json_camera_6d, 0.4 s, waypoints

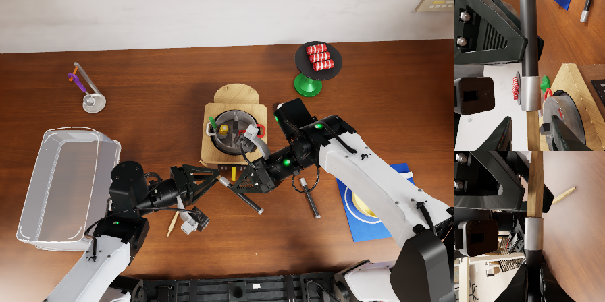R 26 81 629, -80 48 36, 35 -10 93, 10. L -31 58 641, 90 -29 34, -15 50 85, 28. Camera 796, 0 -36 -93
{"right": {"position": [0.026, 0.081, 0.629], "rotation": [-0.482, -0.872, 0.085, 0.352, -0.104, 0.930], "gripper": 0.010}, "left": {"position": [-0.031, 0.058, 0.641], "rotation": [0.416, 0.814, -0.406, -0.155, 0.503, 0.850], "gripper": 0.028}}

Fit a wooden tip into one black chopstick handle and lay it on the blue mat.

{"right": {"position": [0.025, 0.081, 0.628], "rotation": [-0.482, -0.872, 0.084, 0.348, -0.103, 0.932], "gripper": 0.000}, "left": {"position": [-0.031, 0.058, 0.639], "rotation": [0.402, 0.822, -0.402, -0.151, 0.493, 0.857], "gripper": 0.028}}
